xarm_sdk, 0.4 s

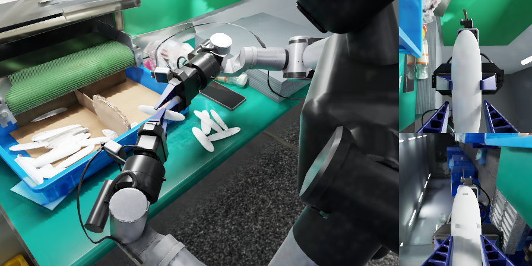R 433 -16 177, 26 96 -12, 1 -13 -99, 30. L 410 -5 175, 30 -95 12, 0 13 99, 39. Camera 88 496 625, 31 -69 -65, -91 -41 0
right.set_servo_cartesian([433.4, -15.9, 176.9, -96.8, -2.4, -14.7])
right.set_gripper_position(243)
left.set_servo_cartesian([409.6, -4.7, 175.1, 83.0, 2.4, 17.2])
left.set_gripper_position(321)

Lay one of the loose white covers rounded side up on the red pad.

right.set_servo_cartesian([433.5, -15.9, 177.0, -96.8, -2.4, -14.7])
right.set_gripper_position(146)
left.set_servo_cartesian([410.4, -6.8, 175.4, 83.1, 2.3, 17.6])
left.set_gripper_position(152)
